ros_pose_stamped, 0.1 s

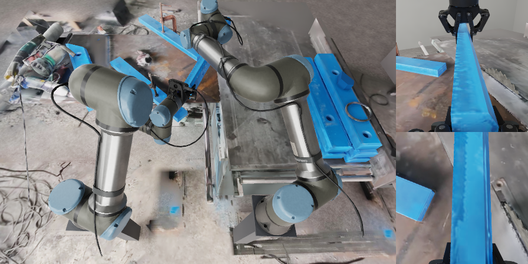R 860 -118 162, 34 -14 -93, -37 -93 0, 40. L 573 -6 155, 88 -36 -32, -38 -92 0, 40. Camera -188 -46 955, 52 -1 -85, 2 -100 2
right_pose: {position: {x: 0.8595, y: -0.1183, z: 0.1621}, orientation: {x: 0.965, y: -0.183, z: 0.182, w: 0.035}}
right_gripper: {position: 0.0402}
left_pose: {position: {x: 0.5731, y: -0.0057, z: 0.1554}, orientation: {x: 0.795, y: -0.158, z: 0.574, w: 0.112}}
left_gripper: {position: 0.0405}

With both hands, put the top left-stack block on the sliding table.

right_pose: {position: {x: 0.8735, y: -0.0983, z: 0.1480}, orientation: {x: 0.966, y: -0.176, z: 0.186, w: 0.031}}
right_gripper: {position: 0.0001}
left_pose: {position: {x: 0.5840, y: 0.0078, z: 0.1347}, orientation: {x: 0.798, y: -0.150, z: 0.574, w: 0.106}}
left_gripper: {position: 0.0005}
